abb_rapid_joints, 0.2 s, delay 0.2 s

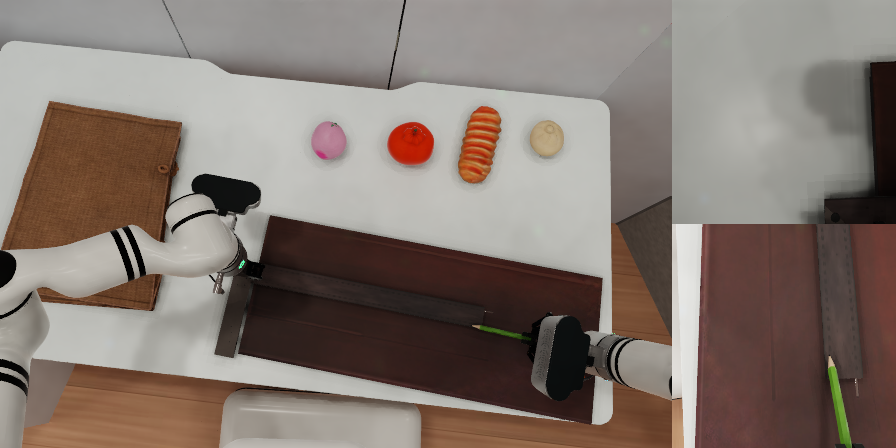R joints 27 45 24 103 -89 28 -60, 245 -314 87, 15 22 -96, 99 -11 12, 7. L joints -52 -94 -36 -73 -64 69 128, 309 164 25, 0 1 -100, -9 -100 -1, 32. Camera 177 -14 971, 24 3 -97, 11 -99 0
T_ROB_R: MoveAbsJ [27.0,45.2,24.3,102.7,-88.5,28.4,-60.4], vmax, fine, tool0;
T_ROB_R: g_MoveTo 6.7;
T_ROB_L: MoveAbsJ [-52.0,-94.3,-35.8,-73.5,-64.2,68.5,127.9], vmax, fine, tool0;
T_ROB_L: g_MoveTo 32.2;

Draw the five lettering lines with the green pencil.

T_ROB_R: MoveAbsJ [27.3,45.4,24.5,102.4,-88.2,28.6,-60.6], vmax, fine, tool0;
T_ROB_R: g_MoveTo 0.0;
T_ROB_L: MoveAbsJ [-53.2,-95.9,-36.1,-70.3,-64.8,68.2,128.8], vmax, fine, tool0;
T_ROB_L: g_MoveTo 0.0;
